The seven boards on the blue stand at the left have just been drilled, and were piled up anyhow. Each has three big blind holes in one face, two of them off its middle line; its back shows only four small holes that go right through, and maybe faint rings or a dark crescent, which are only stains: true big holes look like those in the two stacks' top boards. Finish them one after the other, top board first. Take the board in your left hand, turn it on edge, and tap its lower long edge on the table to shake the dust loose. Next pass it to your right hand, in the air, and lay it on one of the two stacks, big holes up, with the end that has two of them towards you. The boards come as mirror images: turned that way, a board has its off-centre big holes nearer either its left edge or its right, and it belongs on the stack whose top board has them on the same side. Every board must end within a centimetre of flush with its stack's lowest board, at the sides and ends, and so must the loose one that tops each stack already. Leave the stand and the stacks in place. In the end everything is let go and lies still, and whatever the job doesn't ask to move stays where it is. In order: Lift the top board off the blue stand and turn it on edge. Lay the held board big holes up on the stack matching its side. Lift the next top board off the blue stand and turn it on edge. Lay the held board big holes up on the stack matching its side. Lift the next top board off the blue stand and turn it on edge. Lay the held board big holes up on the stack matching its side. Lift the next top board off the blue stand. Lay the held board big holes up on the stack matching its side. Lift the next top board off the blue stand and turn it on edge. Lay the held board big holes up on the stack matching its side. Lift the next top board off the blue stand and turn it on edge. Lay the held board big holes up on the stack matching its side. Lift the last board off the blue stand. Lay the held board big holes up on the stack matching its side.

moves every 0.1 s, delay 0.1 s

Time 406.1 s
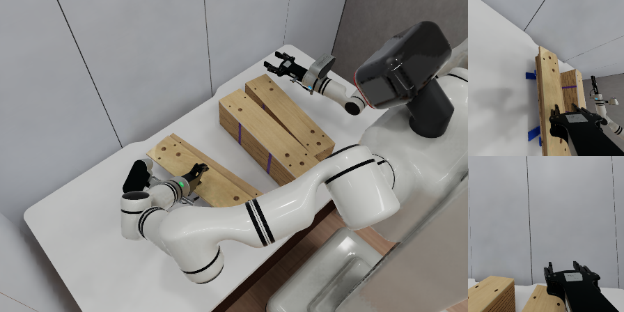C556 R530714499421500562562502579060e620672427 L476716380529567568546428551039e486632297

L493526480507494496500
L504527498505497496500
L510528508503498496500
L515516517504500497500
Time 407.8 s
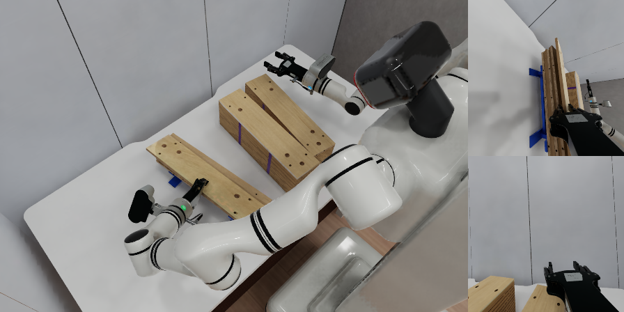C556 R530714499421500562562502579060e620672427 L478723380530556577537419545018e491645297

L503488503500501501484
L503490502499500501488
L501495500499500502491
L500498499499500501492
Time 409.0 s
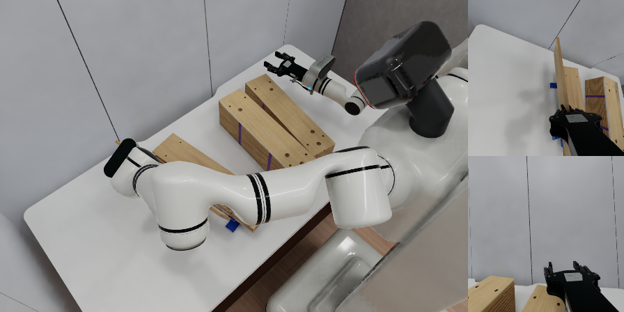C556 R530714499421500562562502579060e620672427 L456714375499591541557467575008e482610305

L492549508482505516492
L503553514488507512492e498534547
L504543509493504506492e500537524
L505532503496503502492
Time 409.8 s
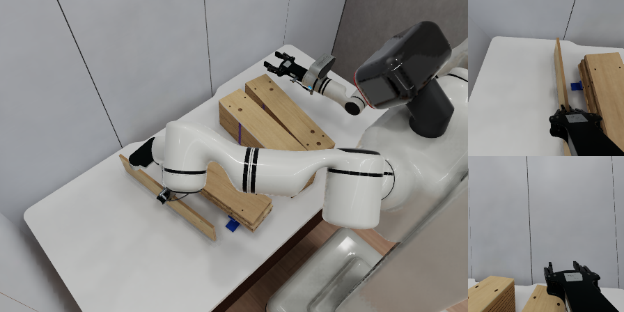C556 R530714499421500562562502579060e620672427 L452737376479596517563500577008e481619328

hold
L499503500
L499506500
L500507500
L500507500e500514491
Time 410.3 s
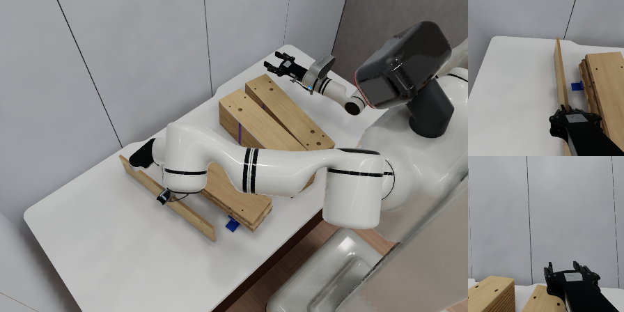C556 R530714499421500562562502579060e620672427 L452739376479596517563500578008e481620328

L500507500e500517489
L501508497
L501506497
L500500500
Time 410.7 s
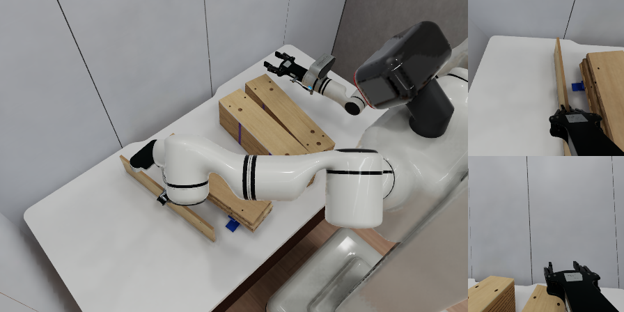C556 R530714499421500562562502579060e620672427 L452740377479596518563500577008e481624326

L500500500
hold
hold
hold
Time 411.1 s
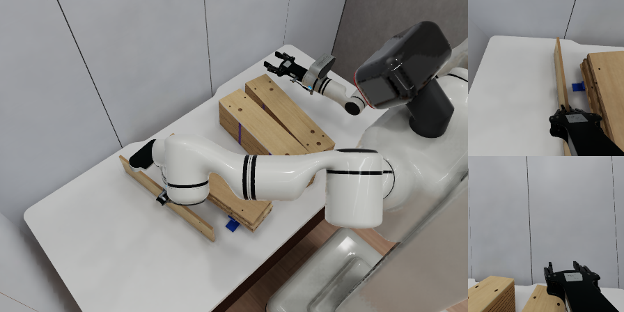C556 R530714499421500562562502579060e620672427 L451740377479596517563500577008e481624326

hold
R501495497500498499476 L501491500
R501490495500496498476 L501482500
R505480490500493495484 L498460501501501501492
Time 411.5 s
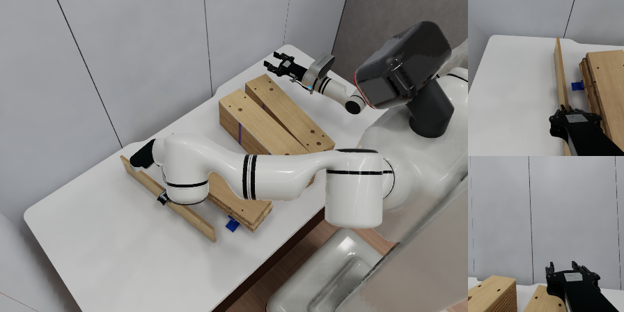C556 R529713498420501560560501580046e625672428 L452739377480596517564500577008e481622325

R506472484500489492500 L496445501e497470476
R507464477500485491500 L496434502501503501492e500467474
R507463472501482488500 L498434499500505501492
R504466466502480487500 L507437502500510501492
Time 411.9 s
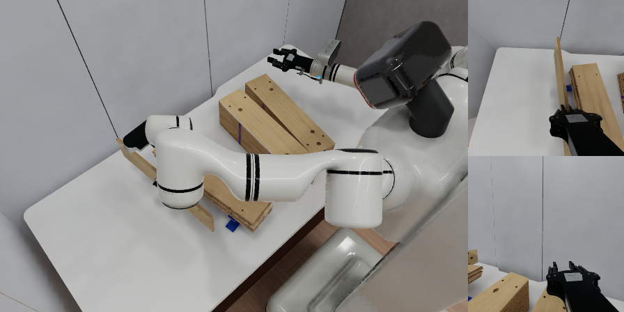C556 R529702489411510545544495590037e644666434 L453718377481596518567499575008e480611318

R502470462502479486500 L514437511501517502492
R499474459502478485500 L527449516501524501492
R496472458503477485500 L534460520501529501492
R496472460504477485500 L540477522501532500492
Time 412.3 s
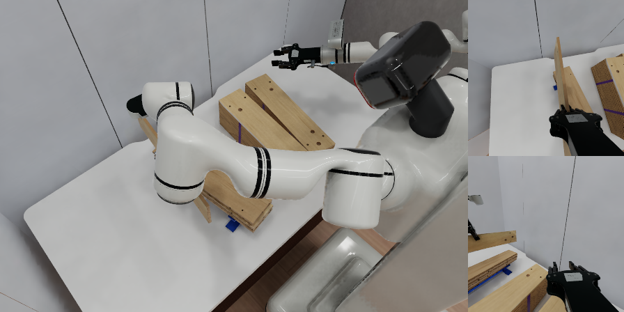C556 R529691471405528516514491599037e653644448 L462697382486596523585500552008e482599314

R495469462505477486500 L540487524501533501492
R493465463506477487500 L541493524500533500492
R490461461507476489500 L544494527500533500492
R488460458506475489500 L543495529500533500492
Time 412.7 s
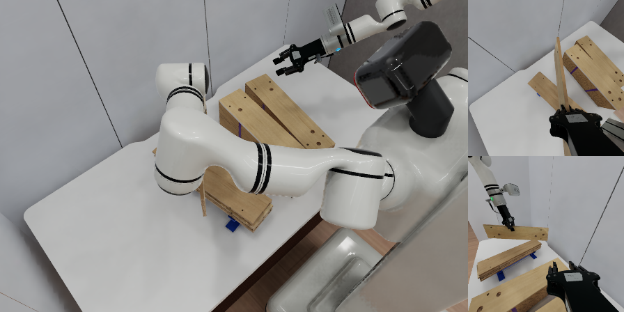C556 R529684454414549487481492598037e640608459 L478692391498596527600501506008e482599318

R488464457505475489500 L544495529500534500492
R492474455505474487500 L544495530501533499492
R492479453505474486500 L544495531501533499492
R487498456504478489500 L543495530500531500492
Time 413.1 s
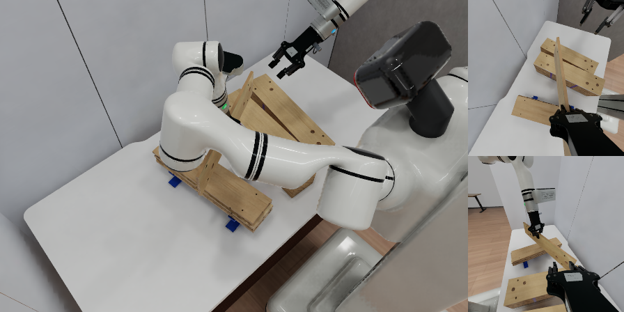C556 R526672436432563463450496586037e626592455 L495690402511596525591501458008e482602329

R484516459502483492500 L543495529500530500492
R486531469501490494500 L533496523500523499492
R488534479500495498500 L523497516500515499492
R492528489e490525506 L510498508500506500492
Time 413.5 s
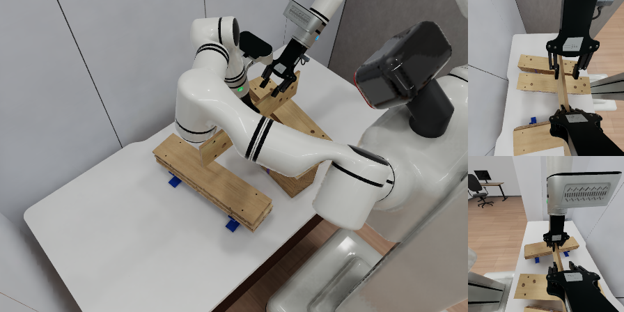C556 R521678423447571453434499575037e611594453 L509689411519596519569500428008e486606343

R496520493e497522506 L504498503
R498510498500501500463
R500504499500500499463
R500500500500500500476
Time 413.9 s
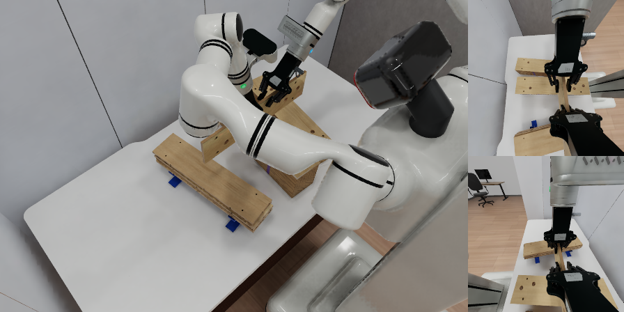C556 R519685420447571453433500574016e609600455 L511688413520596518567500425008e487606346

R498500502500500500492e503505502
R499500502500501500492e503505502
R499500502500501500492
hold
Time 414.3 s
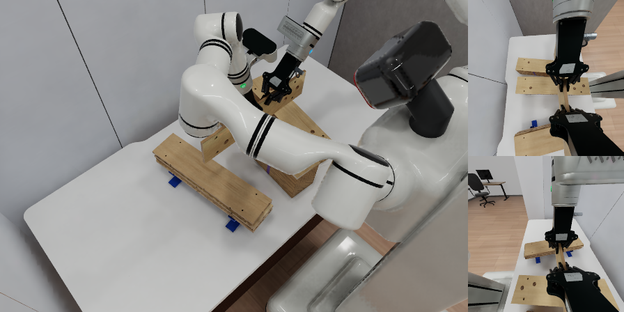C556 R519685420448571452433500574008e609601455 L511688413520596518567500426008e487606346

R499500502
hold
hold
hold
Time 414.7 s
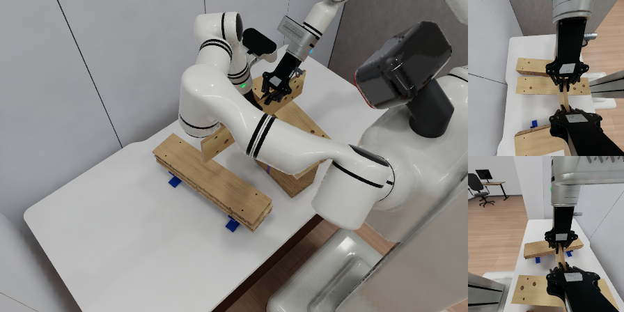C556 R519685420448571453433500574008e609601455 L511688413520596519567500426008e487606346

hold
L501500500500500500516
L501500500500500500516
L498491498500500500514
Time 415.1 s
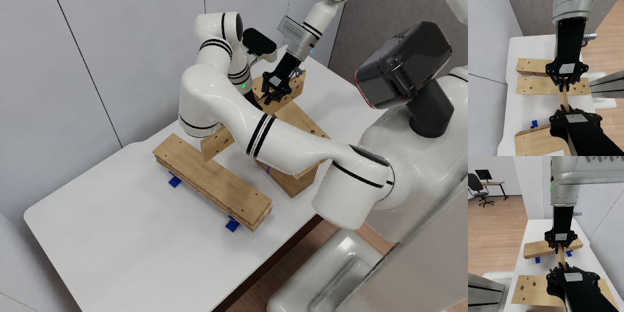C556 R519685420447571453434500575008e609602455 L511688413520596519567501426015e487606345

R501499497e505508504 L494481496
R505505500497502501492e512516507 L483467488500495498500
R509514504495505501492 L474459481500490495500
R511514507488515500492 L460475472500479490500
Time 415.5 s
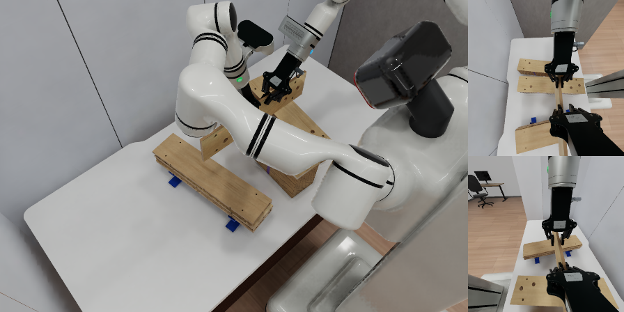C556 R520687421446570453435501576008e613605457 L508679409522596519569498428023e486602341

R509508504481522502492 L452493467499470486500
R511507504477526502492e546536509 L452509466498466484500
R511506504476527502492 L459513472498466484500
R511505503476527502492 L471521482498466484500
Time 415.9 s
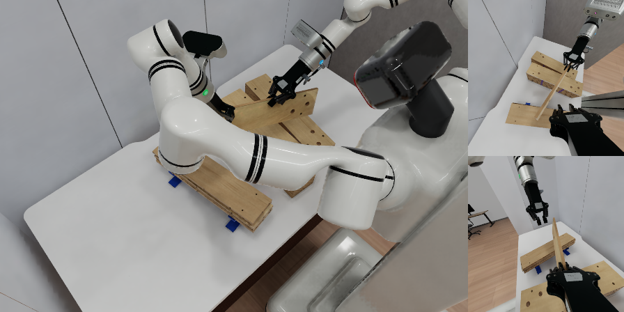C556 R523690424430556456461521590008e626616460 L492676397532590528590481460023e482603324

R511505502476527502492 L480526491498466484500
R510504501476527502492 L491532499499468483500
R510504501475527503492 L498537504499468483500
R509503501475527504492 L503540506499468483500
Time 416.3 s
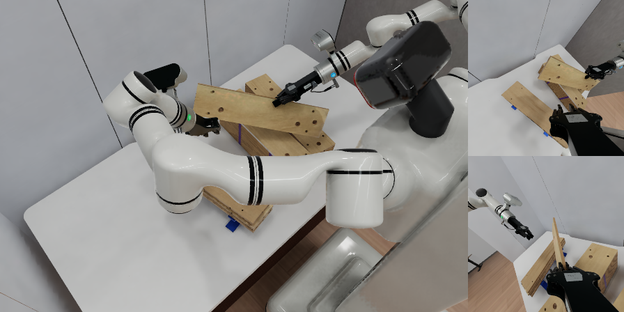C556 R526693426414542471496550586008e644633456 L485686395535583543591459505023e480610313

R509503502475527503492 L503540506498469484500
R509507502475528504492 L504541507498469484500
R508511503475528504492 L505541508499469483500
R508526503476527504492 L511548512499474486500
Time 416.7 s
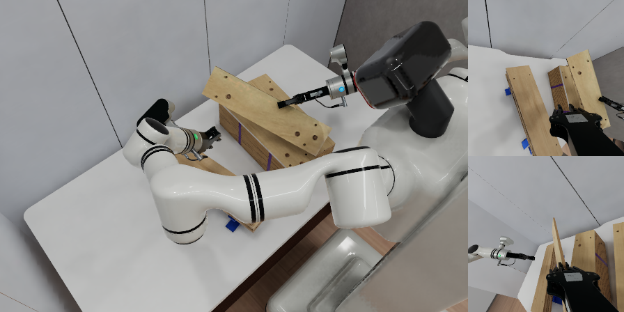C556 R531698428406534494523575561008e658653440 L486701399531576557567440543023e481619307

R506536505478526505492 L516555516499479489500
R505534506483520504492 L519543515500489494500
R502523505489514503492 L516530511500497497500
R499506505496507503492 L507514507
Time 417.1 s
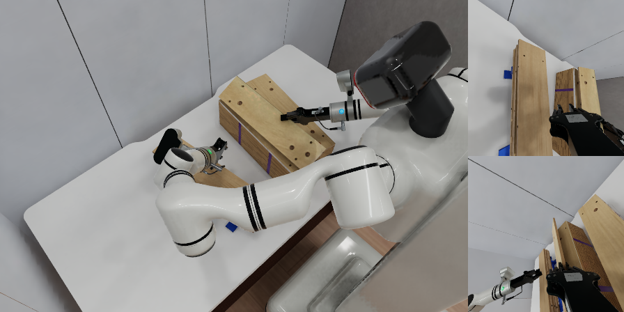C556 R534712428406533514535589530008e662669413 L491718404526573563547433558023e483631307

R499498504499503502492 L503506503
R499494505
R499494506
R499494505
R499494505
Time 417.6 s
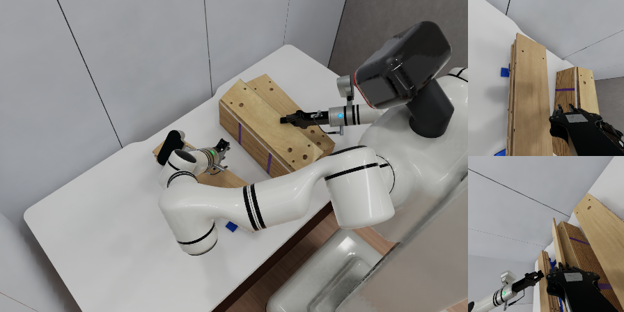C556 R534714429407532517536590526008e661671408 L492721405526573563546433558023e483633309

R499495503
R499497502
R500498501
hold
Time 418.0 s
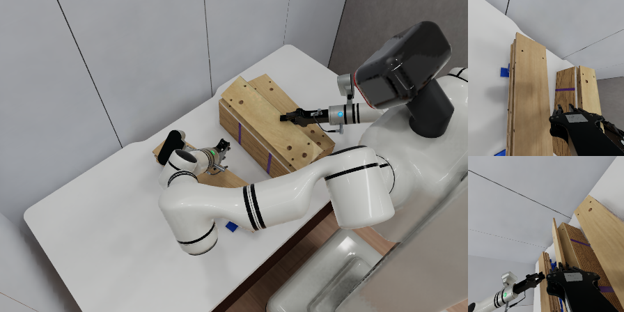C556 R534713429407531517535590527008e661671408 L493721405526573563546433558023e483633309

hold
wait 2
R500506500500500500507
R500511498
R501509498501500498514
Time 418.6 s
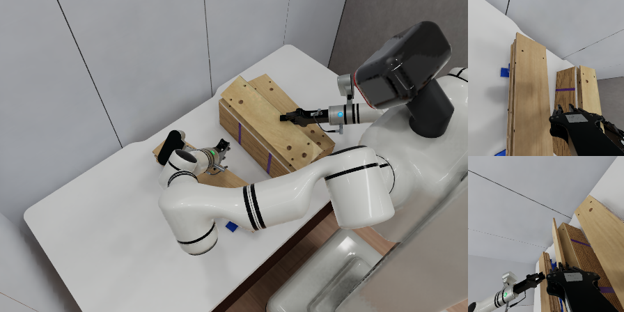C556 R534714429406531517535590527008e661671408 L493721405526573563546433558023e483633309

R501503499502500497508
R504504501504500495512
R507508503506500493506
R512512507504500494505
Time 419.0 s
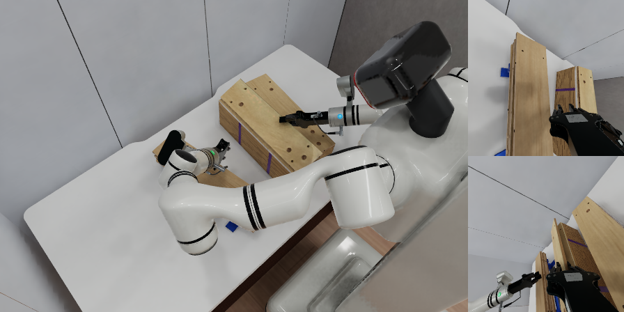C556 R535716430408535519539587530021e661671407 L493721405526573563546433558023e483633309

R515514510503500496500
R516511511
R514507509
R508504505
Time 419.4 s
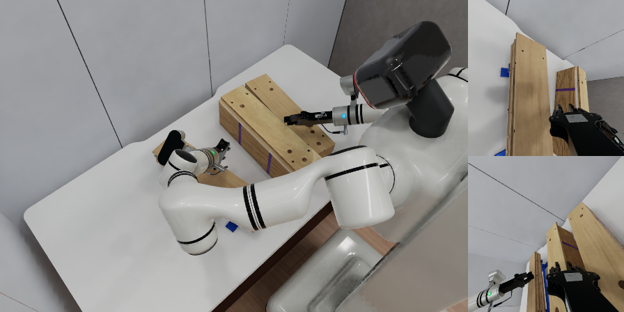C556 R540719433409537520542584534024e663670408 L493721405526573563546433558023e483633309

R504505503
R502503501
R502503501
R501503501
R501503500
R501502500
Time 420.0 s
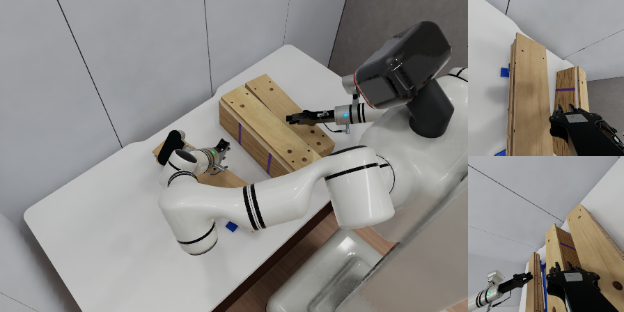C556 R541720434410538520543584534024e664669409 L493721405526573563546433558023e483633309

hold
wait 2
R488500512
R476499524
R477498516
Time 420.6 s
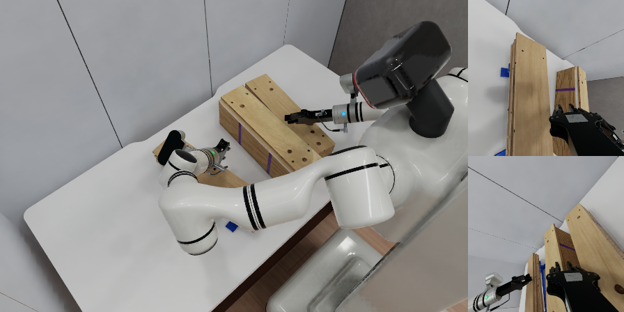C556 R538721437410539520544584533024e663670411 L493721405526573563546433558023e483633309

R484498499
R489500492
R490499493
R493499495 L499510500
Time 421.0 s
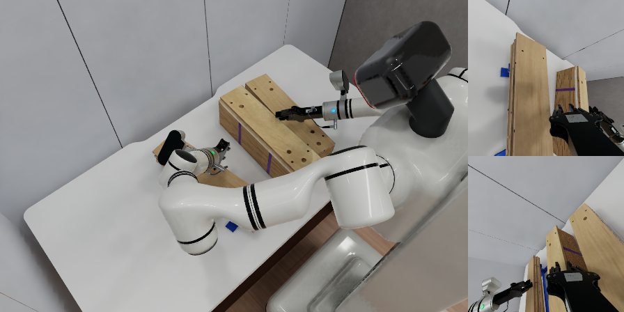C556 R533720438410539521544584533024e657672415 L493721405526573563546433558023e483634309

R497499498 L498520500
R503498502 L497516496
R508496506 L496507493
R509494508 L489502485
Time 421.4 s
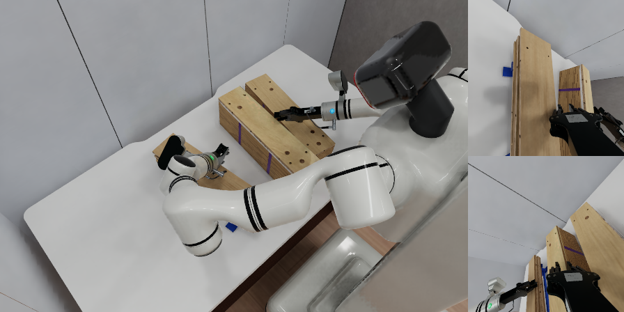C556 R532719438410538520543584533024e657672415 L491726405526573563547433558023e484638309

R509494508 L484502478
R506496505 L484502480
R503498503 L487501485
L489490485500499501506
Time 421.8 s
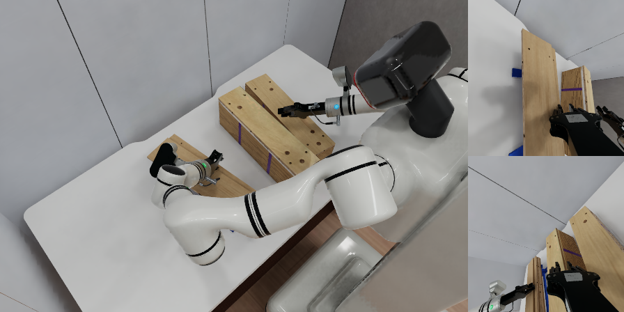C556 R535718440410538520543584534024e660670417 L487726399527572564546432557023e485638305

L487478483500499501506
L471478476503497501515
L455483469506495502513
L451498463507492500508
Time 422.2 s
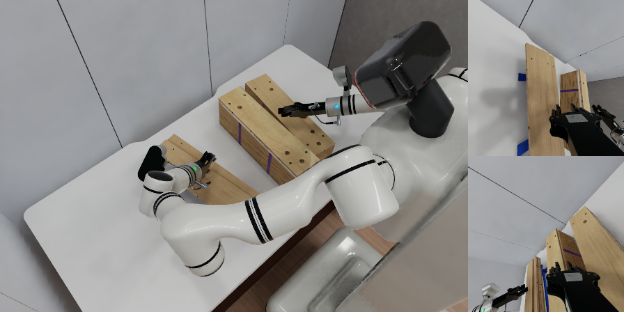C556 R535718440410538520543584534024e660669417 L479719392524570567547431555035e486635300

L457505466508492499500
L475517478508494497500
L487523489507495497500
L502526503505497497500
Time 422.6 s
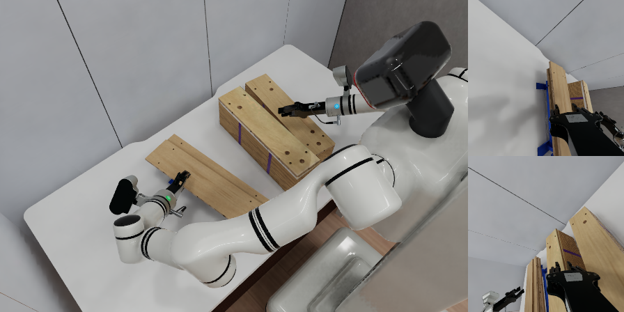C556 R535717440410538520543584534024e660669417 L464722380518563575543426552039e490643298

L508526512504498497500
L514514518504500497500
L515503520503500497500
L508498513
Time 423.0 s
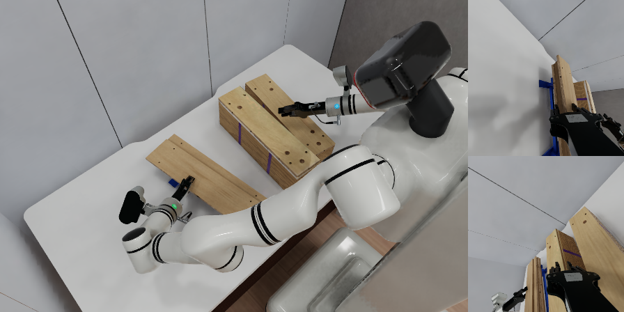C556 R535717440410538520543584534024e660669417 L467730384519559579539422549039e492651306

L503499504
hold
hold
hold
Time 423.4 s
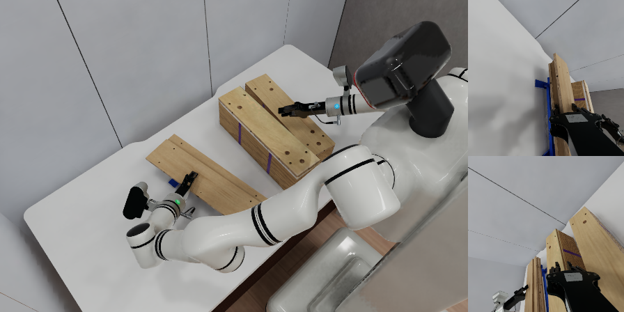C556 R535717440410538520543584534024e660669417 L468730387519558579538421548039e493652306

hold
L500496499501499501489
L499493498501498501489
L498489497500498500480
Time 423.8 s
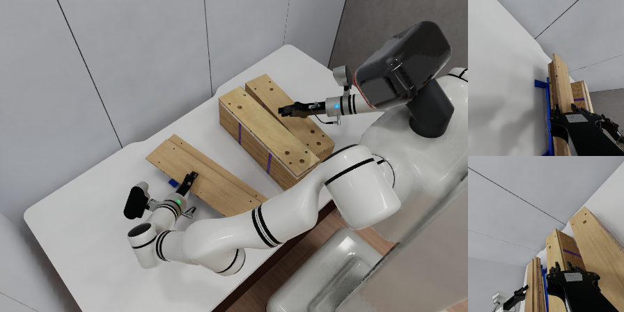C556 R535717440410538520543584534024e660669417 L469729387519557580538421548034e493651304

L498486499500499500485
L501484503500501501481
L502485503500500501486
L503487504499500501483
